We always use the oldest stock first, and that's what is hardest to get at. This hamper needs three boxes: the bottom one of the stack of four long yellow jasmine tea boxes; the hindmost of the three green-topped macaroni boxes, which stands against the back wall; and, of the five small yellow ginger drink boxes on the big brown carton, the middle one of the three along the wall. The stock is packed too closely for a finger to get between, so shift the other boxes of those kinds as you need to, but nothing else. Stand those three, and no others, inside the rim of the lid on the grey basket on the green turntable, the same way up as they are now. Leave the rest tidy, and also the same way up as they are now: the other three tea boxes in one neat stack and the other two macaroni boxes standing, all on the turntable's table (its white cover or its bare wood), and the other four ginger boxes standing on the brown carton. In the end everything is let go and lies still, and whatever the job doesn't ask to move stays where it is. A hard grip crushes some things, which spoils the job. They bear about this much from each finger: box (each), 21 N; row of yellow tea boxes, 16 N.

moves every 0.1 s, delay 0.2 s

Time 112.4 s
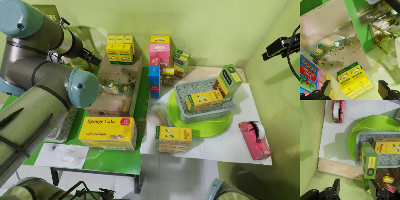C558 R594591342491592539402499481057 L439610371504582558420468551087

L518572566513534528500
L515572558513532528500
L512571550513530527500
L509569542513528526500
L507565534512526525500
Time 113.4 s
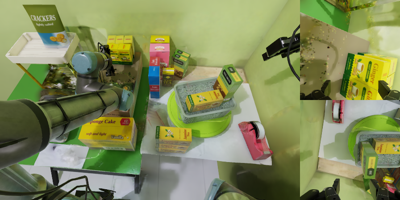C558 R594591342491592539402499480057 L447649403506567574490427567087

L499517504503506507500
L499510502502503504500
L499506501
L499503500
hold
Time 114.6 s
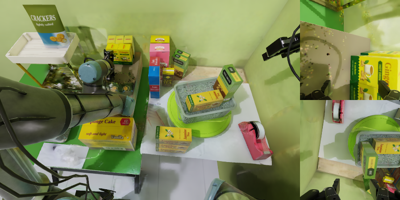C558 R594591342491592539402499480057 L447657406506564577505423564087

L502510511500500500460
L502511514
L501512515500500500460
L501512516500500500460
L501513516500500500460
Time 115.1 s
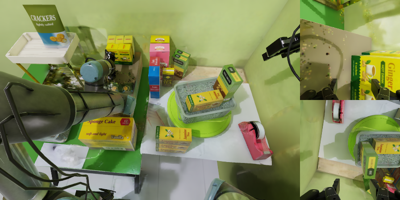C558 R594591342491592539402499480057 L448660408506564576505424564058

L501513516500500500460
L501510516500500500460
L501506516500500500466
L501503515500500500480
L501501515500500500491
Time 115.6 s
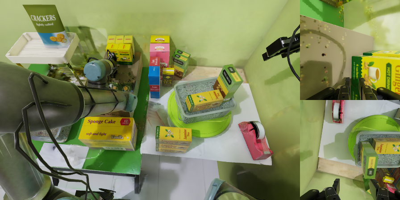C558 R594591342491592539402499480057 L448663412506565576505424564014

L501500515500500500494
L500499515
L500499512
L499499508
L499499503
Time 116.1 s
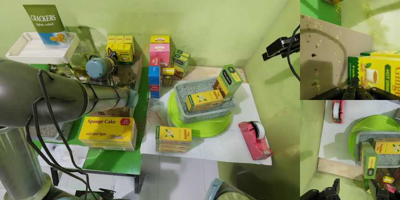C558 R594591342491592539402499480057 L449664417506565576506424564000

L499500499
L503500498
L507500498500501500500
L511499498
L514498498500502500500
L515498498
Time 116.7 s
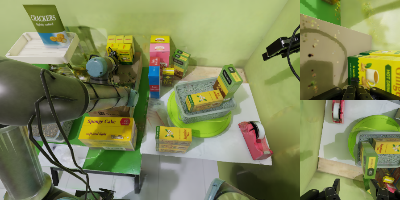C558 R594591342491592539402499480057 L449664417506565576506424564000

L515498498500502499500
L516498498
L516498498500502499500
L512498501500506500500
L509498505500509500500
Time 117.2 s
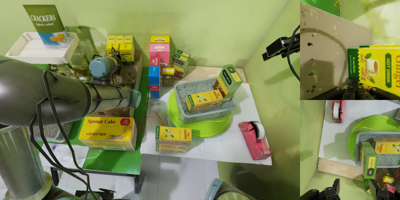C558 R594591342491592539402499480057 L453664417508565576507424564000

L506498508501513500500
L503499511501515500500
L504500508500512500500
L507499505500509500500
L509499502500506500500
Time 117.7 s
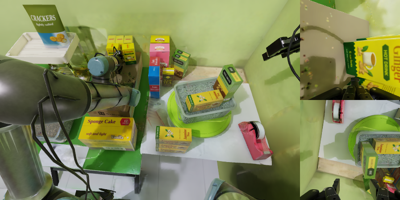C558 R594591342491592539402499480057 L456664418515565575513424563000

L511499499500505500500
L512499498500504500500
L513499497500503500500
L511499498
L508499498
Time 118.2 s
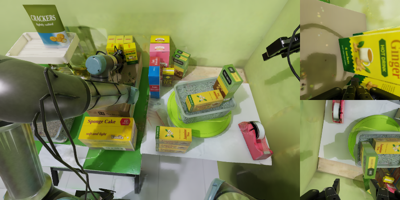C558 R594591342491592539402499480057 L459664419521565573518424562000

L501499503500495500500
L495500508500489500500
L491500513500483499500
L489500516500479499500
L486500514500475499500
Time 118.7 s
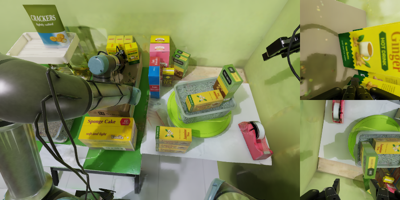C558 R594591342491592539402499480057 L460664419517565574515424563000

L484500511500472500500
L484499507500477500500
L484499504501482500500
L484499502501488500500
L485499501501492500500
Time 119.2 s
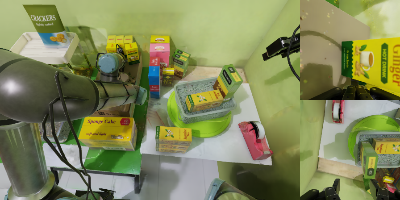C558 R594591342491592539402499480057 L456664423499565576499424565000

L485499500500495500500
L485500500500496500500
L483500500500496500500
L484499500500497500500
L487498500
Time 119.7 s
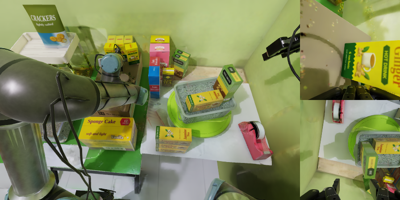C558 R594591342491592539402499480057 L452664423493564576495423564000

L488498500500498500500
L488498500
L489498500500498500500
L489498500
L490498500500497500500
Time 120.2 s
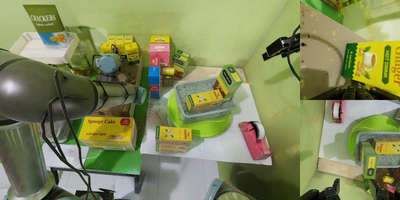C558 R594591342491592539402499480057 L448664423492564576494424564000

L490498500
L491498500
L492498500
L492498500
L493498500500498499500
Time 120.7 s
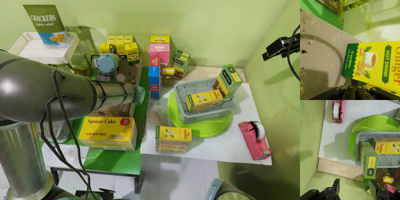C558 R594591342491592539402499480057 L446664423490565576492424564000

L493498500
L494498500
L494498500
L495498500
L496498500
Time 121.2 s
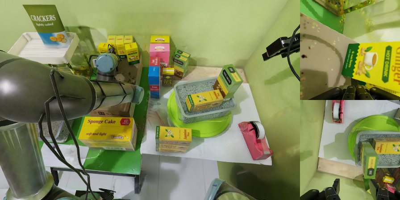C558 R594591342491592539402499480057 L444664423489565576491424564000

L496498500
L495498500500499500500
L495498500
L495499500
L496499500
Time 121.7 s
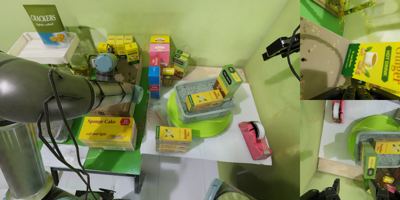C558 R594591342491592539402499480057 L443664423489565575491424564000

L496500500500499500500
L497500500
L498500500
hold
hold
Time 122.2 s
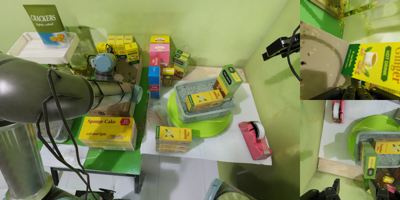C558 R594591342491592539402499480057 L441664423488565575490424564000

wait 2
L502500505500501503500
L505500510500502506500
L508500515499503509500
L510502518499504511500
L509502517499503509500
L506501516499503506500
L504501514499502504500
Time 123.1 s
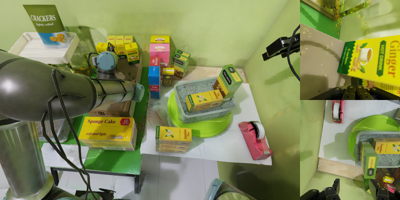C558 R594591342491592539402499480057 L442664426485564575496423564000

L502501513
L501501513500502501500
L500501512
L501501510
L501501507
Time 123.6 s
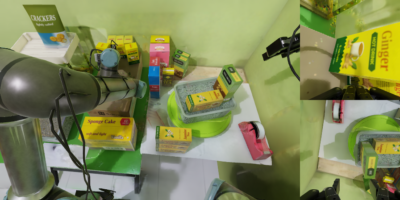C558 R594591342491592539402499480057 L443664430484564575500424565000

L502501499500502499500
L503501492500502497500
L504501487500502496500
L504500483500502495500
L509500487501502492500
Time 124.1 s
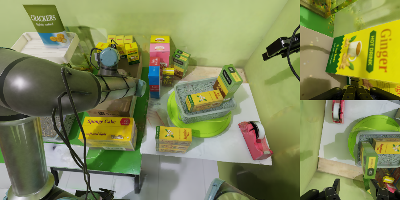C558 R594591342491592539402499480057 L443664431486564576501424565000

L515500491501503489500
L519500496501503487500
L522500499501503486500
L524500500501503485500
L525500501501503485500
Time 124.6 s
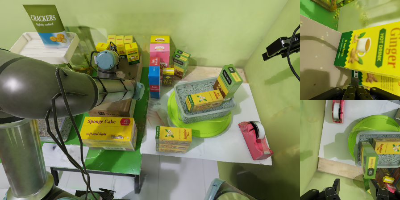C558 R594591342491592539402499480057 L447664427493564576495424564000

L520501503501502487500
L515501505501502490500
L510500507500501493500
L507500508500501494500
L504500506500500496500
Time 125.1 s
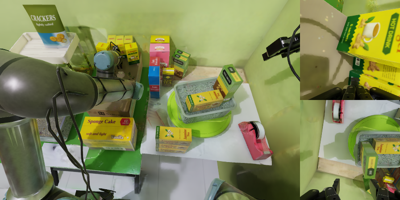C558 R594591342491592539402499480057 L453664428505564577486424564000

L503501504
L505501502
L507501501
L511501501500502500500
L514501500500505500500
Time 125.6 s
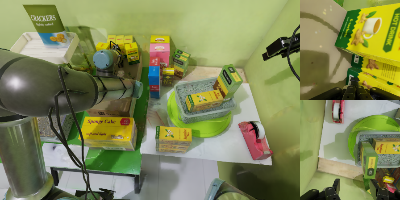C558 R594591342491592539402499480057 L454663429507563577483425564000

L515502500500506500500
L516501500500508500500
L517501500500508500500
L517501499500509500500
L517501499500509500500
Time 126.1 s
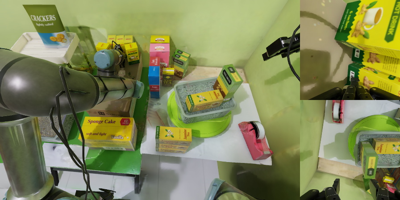C558 R594591342491592539402499480057 L458664429510564577486425564000

L516501499500509500500
L513501499500507500500
L508501499500505500500
L501499495496502501500
L495497491491499503500
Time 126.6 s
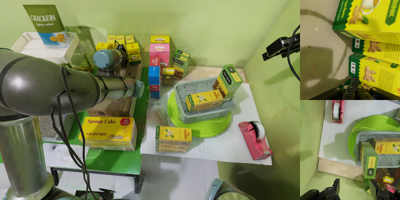C558 R594591342491592539402499480057 L462664429516564575491425565000

L494496491491498503500
L493490493488498503500
L494485496487498503500
L494481498485499504500
L496482499486499503500
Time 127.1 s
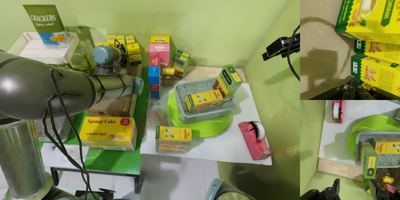C558 R594591342491592539402499480057 L461663427515570570493430571000

L496480499485499503500
L496479499485499503500
L495477499484499504500
L496480499486499503500
L496479499485499503500
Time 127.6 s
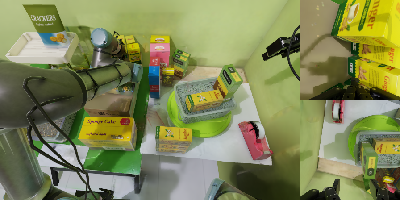C558 R594591342491592539402499480057 L459658426511580559494442581000

L496478499485499503500
L496477500484499504500
L496479500486499503500
L496479499485499504500
L496479499485499503500
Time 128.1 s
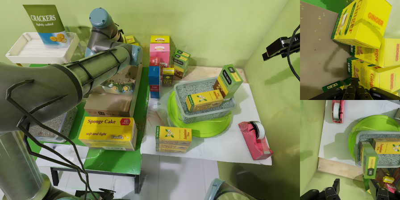C558 R594591342491592539402499480057 L458651426507589545495455589000

L495479499483499504500
L496482499485499503500
L496481499485499503500
L496480499485499503500
L496479499484499504500
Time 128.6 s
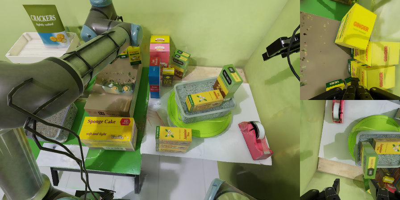C558 R594591342491592539402499480057 L456645426503595531495470595000

L496482499485499503500
L497487500489477498540
L498492500493455494540
L499496500496435491540
L500499500499421489540
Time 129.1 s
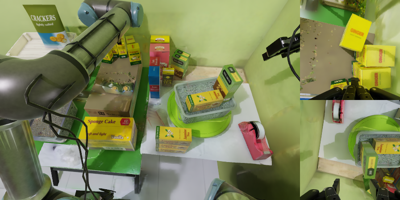C558 R594591342491592539402499480057 L455639426500599516490484598000

L501500500500414488540
L501501500500410487529
L501501501501408487515
L501501501501406486511
L501501501500427489507
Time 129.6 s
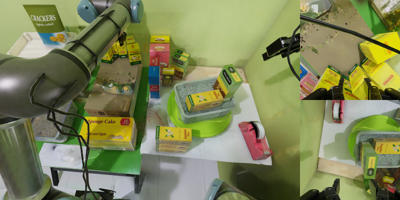C558 R594591342491592539402499480057 L455638426499599514417491555043

L501501501500447492500
L501501501500466495500
L501501501500482497500
L500502500500491499500
L500502500500496499500
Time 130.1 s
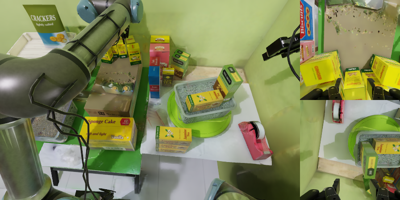C558 R594591342491592539402499480057 L455638426499599514400499500051

hold
hold
hold
hold
hold
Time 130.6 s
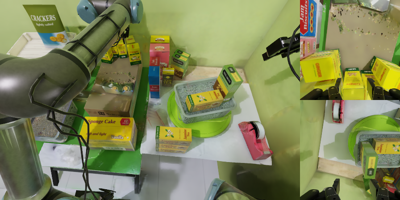C558 R594591342491592539402499480057 L455638426499599514400500494051

hold
L499505501500499501500
L498511501500496501500
L498516502500496501500
L499519503500497500500
L500521503
L501522503
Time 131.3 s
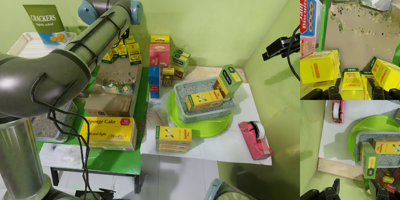C558 R594591342491592539402499480057 L455641426499599514400500492051

L501517505
L501511507
L500506510
L500502512
L500499510
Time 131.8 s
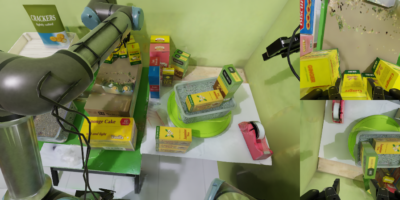C558 R594591342491592539402499480057 L455646427499599514400500491051

L500499507
L500498504500499500491
L500499502500499500491
L500499501500500500491
hold
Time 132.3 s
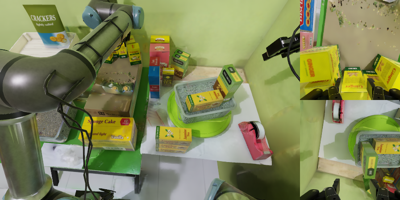C558 R594591342491592539402499480057 L455647430499599514400500491051

L500499499500500500495
hold
hold
hold
hold
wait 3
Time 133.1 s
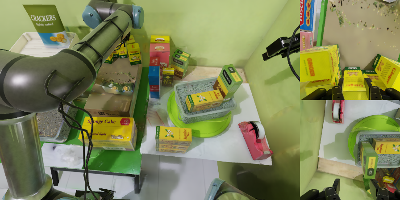C558 R594591342491592539402499480057 L455647430499599513400500491042

L500498498
L501497496
L501498492
L501498488
L501499485
L500500483
L500500482
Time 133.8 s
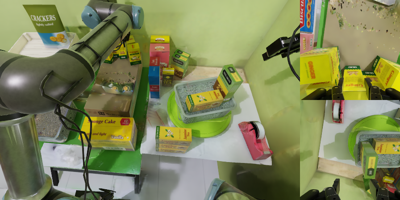C558 R594591342491592539402499480057 L455646428499599514400500491042

L500500482
L501500482
L501500482
L501501484
L501502487
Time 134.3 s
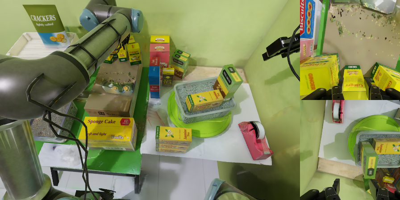C558 R594591342491592539402499480057 L455646422499599514400500491042

L501502491500500500509
L500502494500500500509
L500502497500500500509
L500501499500500500509
L500502505500500500505
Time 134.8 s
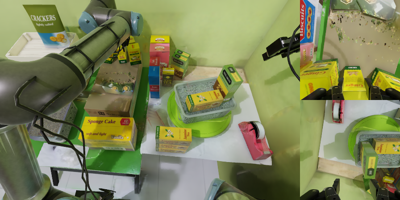C558 R594591342491592539402499480057 L455646419499599514400500491045

L500503510
L499503514
L498505517
L498505519
L498506520
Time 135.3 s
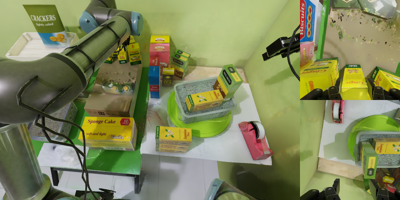C558 R594591342491592539402499480057 L455646421499599514400500491051

L498506520
L498506520
L498505517
L498504513
L498503508
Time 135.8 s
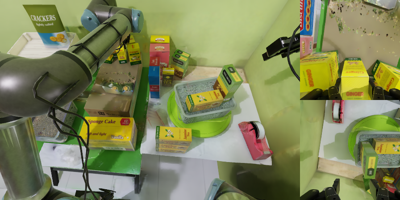C558 R594591342491592539402499480057 L454647427499599514400500491051

L499502505
L499502503500500501491
L499502502500500501491
L499502501500500501491
L499502501
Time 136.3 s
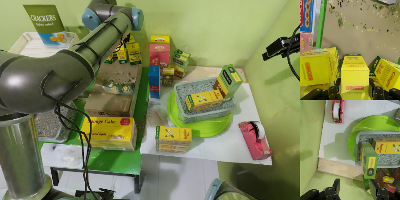C558 R594591342491592539402499480057 L454647428499599514400500491051

L500502500500500500495
hold
hold
hold
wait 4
L500493500
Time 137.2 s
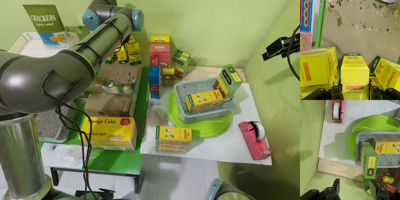C558 R594591342491592539402499480057 L454648429499599514400500491042

L500486500
L500481500
L500479501
L500477501
L500476501
L500474501
L500473501
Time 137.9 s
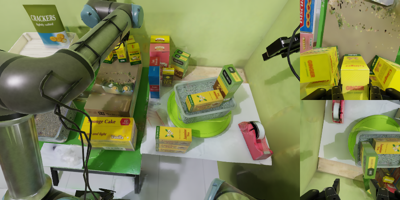C558 R594591342491592539402499480057 L454644428499599514400500491042

L500472501
L500472501
L500472500
L500472500
L500472500
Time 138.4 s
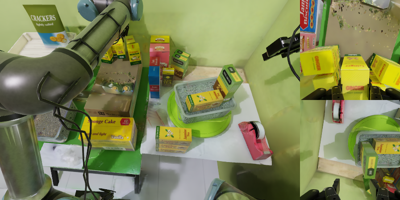C558 R594591342491592539402499480057 L454637429499599514400500491042

L500472500
L500472501
L500471501
L500471501
L500472500
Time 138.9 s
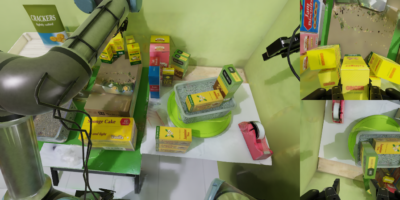C558 R594591342491592539402499480057 L454630429499599514400500491042

L500473500
L500473500
L500479500
L500479501500499500500
L500480501500497500500
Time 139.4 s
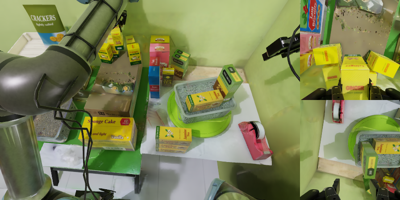C558 R594591342491592539402499480057 L454622428499599514400500491042

L500478501500496500500
L500477501500495500500
L500475500500494500500
L500475500500494500500
L500475500500494500500
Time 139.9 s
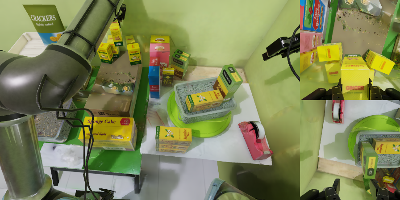C558 R594591342491592539402499480057 L454615429498599514401500488042

L500477500500494500500
L500483501500496500500
L500488501
L500493501
L500496501
